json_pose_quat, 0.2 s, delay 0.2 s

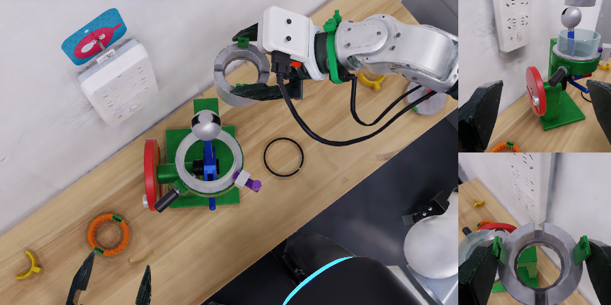R 329 -110 343, 55 68 -48, 77 -63 -1, 63. L 226 167 244, 62 -78 -5, -78 -62 0, 69. Camera 127 59 1050, 17 -12 -98, -60 -80 0
{"right": {"position": [0.329, -0.110, 0.343], "rotation": [0.220, -0.779, -0.367, -0.458], "gripper": 0.063}, "left": {"position": [0.226, 0.167, 0.244], "rotation": [0.298, 0.654, -0.316, 0.620], "gripper": 0.069}}

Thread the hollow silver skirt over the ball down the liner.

{"right": {"position": [0.320, -0.071, 0.364], "rotation": [0.280, -0.726, -0.469, -0.419], "gripper": 0.051}, "left": {"gripper": 0.070}}
